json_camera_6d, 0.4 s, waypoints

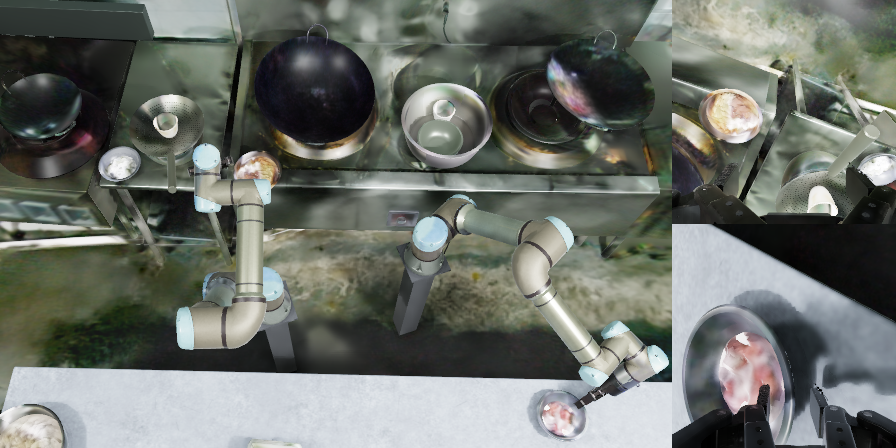R 833 605 2094, -53 63 58, 70 -6 71, 36. L -418 -184 2079, -15 3 99, -94 30 -15, 88. Camera 2160, 0 -48 -88
{"right": {"position": [0.833, 0.605, 2.094], "rotation": [-0.481, -0.777, 0.406, 0.701, -0.064, 0.710], "gripper": 0.036}, "left": {"position": [-0.418, -0.184, 2.079], "rotation": [0.300, 0.954, 0.016, -0.942, 0.298, -0.155], "gripper": 0.088}}

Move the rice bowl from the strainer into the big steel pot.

{"right": {"position": [0.836, 0.565, 2.023], "rotation": [-0.481, -0.775, 0.410, 0.705, -0.064, 0.706], "gripper": 0.036}, "left": {"position": [-0.418, -0.184, 2.079], "rotation": [0.300, 0.954, 0.016, -0.942, 0.298, -0.155], "gripper": 0.088}}
